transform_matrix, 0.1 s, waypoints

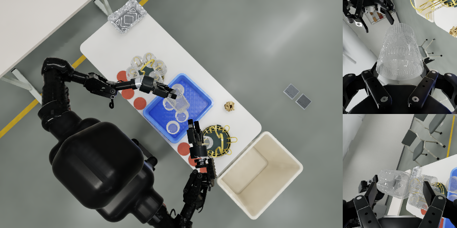R 354 -147 397, 59 81 -7, 29 -29 -91, 78. L 381 -7 397, 45 -88 -15, 34 33 -88, 80. Camera 211 -150 1388, 9 9 -99, 72 -70 0
right matrix: 0.755 0.294 0.587 0.354 -0.513 -0.294 0.807 -0.147 0.410 -0.909 -0.071 0.397; gripper: 0.078
left matrix: -0.825 0.336 0.454 0.381 -0.350 0.327 -0.878 -0.007 -0.443 -0.884 -0.152 0.397; gripper: 0.080

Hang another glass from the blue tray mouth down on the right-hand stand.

right matrix: 0.743 0.305 0.595 0.355 -0.606 -0.072 0.793 -0.133 0.285 -0.950 0.132 0.418
left matrix: -0.823 0.309 0.476 0.394 -0.444 0.171 -0.879 -0.015 -0.353 -0.936 -0.003 0.434; gripper: 0.060
